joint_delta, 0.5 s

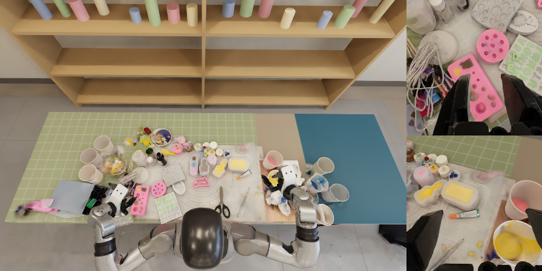R joints 39 -80 -78 -18 85 67 29, 232 -279 210, 73 31 -61, 35 -93 -5, 81. L joints 52 63 84 -27 -42 51 -76, 143 297 152, 53 -38 -76, -57 -82 1, 28. Camera -11 6 1024, 45 0 -89, 1 -100 1

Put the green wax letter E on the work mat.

L521524409300500584630501
